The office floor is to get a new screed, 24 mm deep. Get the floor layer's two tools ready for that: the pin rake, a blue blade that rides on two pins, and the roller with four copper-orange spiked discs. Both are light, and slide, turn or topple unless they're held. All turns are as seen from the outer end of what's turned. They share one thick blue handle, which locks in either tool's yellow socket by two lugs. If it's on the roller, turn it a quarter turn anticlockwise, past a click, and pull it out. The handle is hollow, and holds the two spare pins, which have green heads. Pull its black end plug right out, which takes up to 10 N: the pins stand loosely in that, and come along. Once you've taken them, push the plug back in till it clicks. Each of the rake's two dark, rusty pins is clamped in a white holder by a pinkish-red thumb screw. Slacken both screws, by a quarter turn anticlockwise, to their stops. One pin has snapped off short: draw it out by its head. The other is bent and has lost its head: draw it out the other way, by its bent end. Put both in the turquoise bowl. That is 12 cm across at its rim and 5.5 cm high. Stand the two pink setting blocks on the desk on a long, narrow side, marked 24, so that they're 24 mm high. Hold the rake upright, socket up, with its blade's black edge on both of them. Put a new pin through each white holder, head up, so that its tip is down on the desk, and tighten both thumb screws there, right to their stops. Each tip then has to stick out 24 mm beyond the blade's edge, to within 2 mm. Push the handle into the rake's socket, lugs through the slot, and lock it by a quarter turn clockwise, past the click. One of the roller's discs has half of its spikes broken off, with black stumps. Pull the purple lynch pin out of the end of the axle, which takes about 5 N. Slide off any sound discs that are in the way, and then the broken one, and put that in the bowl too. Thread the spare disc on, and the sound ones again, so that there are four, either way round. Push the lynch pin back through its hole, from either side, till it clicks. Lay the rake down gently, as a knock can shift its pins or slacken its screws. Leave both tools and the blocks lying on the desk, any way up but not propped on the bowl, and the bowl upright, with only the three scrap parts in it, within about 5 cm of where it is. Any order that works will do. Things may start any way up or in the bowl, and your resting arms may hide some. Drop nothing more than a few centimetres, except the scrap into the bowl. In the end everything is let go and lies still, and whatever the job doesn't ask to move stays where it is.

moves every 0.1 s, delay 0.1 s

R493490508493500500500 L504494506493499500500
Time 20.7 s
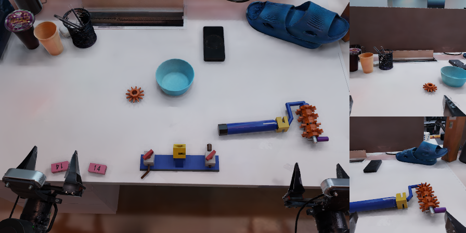C563 R581672306500507600600503500088 L434663310512492599599497488087

R486480516486500500500 L508487512485499501500
R490478513491500500500 L506487510489499501500
R492478513491502500500 L505488510488498501500
R487480515485501500500 L508489512483498501500
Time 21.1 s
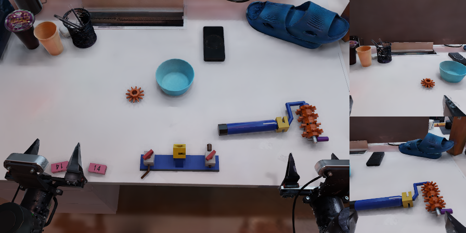C563 R576666311499523597600502500088 L437659314511509599599496490087

R490482511489501500500 L506488509489498501500
R491483511488501500500 L504490509488498501500
R488482514483501500500 L507490512483498501500
R490483511489501501500 L506489509488499500500
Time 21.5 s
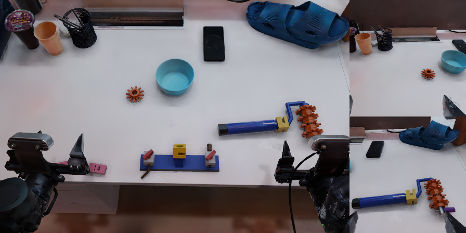C563 R571658317499541591600501501088 L440654319509527596600496492087

R490485510488501500500 L506491508487498500500
R487483513484501499500 L508490510483498501500
R482473518482500500500 L510482514481498501500
R484475516480501500500 L509485513479498501500
